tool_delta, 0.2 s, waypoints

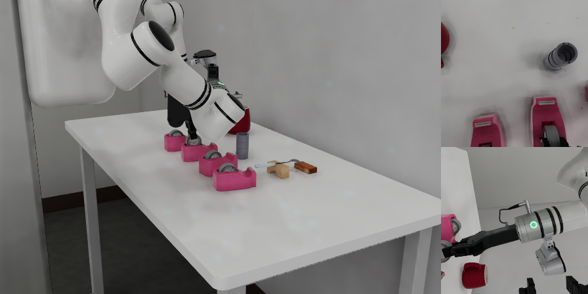R -24 200 1213, -9 -4 100, 5 -100 -3, 47. L -78 367 1319, 18 98 5, 26 1 -97, 18. Camera 440, 0 29 96, 100 0 0

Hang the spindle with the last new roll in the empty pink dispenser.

R500500500500500500499 L498500508500500500482
